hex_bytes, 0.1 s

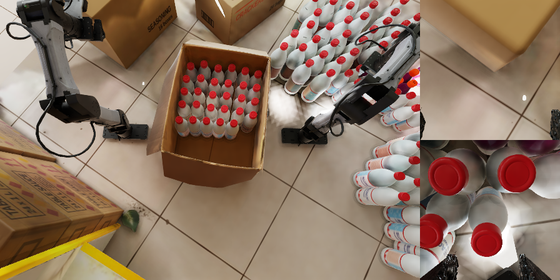R 595 775 436, 7 100 7, 73 0 -69, 46. L -428 675 548, 0 89 45, 100 1 -1, 94. Camera 979, 0 97 24, 100 0 0

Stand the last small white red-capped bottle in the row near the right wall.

8048048018008008007FA800800800800800800000
